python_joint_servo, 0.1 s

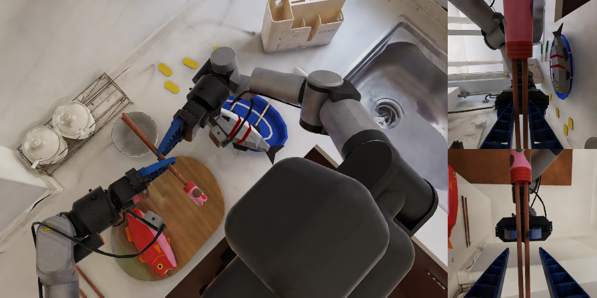R joints -45 -36 41 -59 -154 82 70, 363 20 416, -20 97 17, 0 -17 99, 45. L joints -39 56 -39 -94 -36 -62 90, 333 20 414, -16 -97 -17, 0 18 -98, 17. Camera 141 30 1240, 15 -15 -98, -70 -71 0
right.servo_j([-0.789, -0.627, 0.717, -1.026, -2.686, 1.429, 1.222])
right.gripper.move(0.045)
left.servo_j([-0.673, 0.980, -0.675, -1.634, -0.631, -1.089, 1.565])
left.gripper.move(0.017)

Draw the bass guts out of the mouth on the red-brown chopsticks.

right.servo_j([-0.788, -0.624, 0.721, -1.041, -2.682, 1.416, 1.224])
right.gripper.move(0.044)
left.gripper.move(0.010)
